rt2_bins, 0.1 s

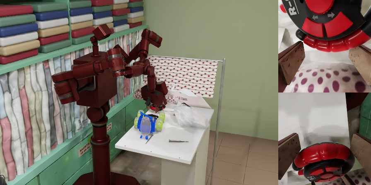R 394 -16 34, -3 27 -96, -91 39 14, 64. L 426 82 40, 34 7 -94, -89 34 -30, 58. Camera 903 -1678 777, -32 88 -34, 94 34 0

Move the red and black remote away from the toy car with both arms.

0 128 128 127 128 127 128 54 128 128 127 128 128 129 74
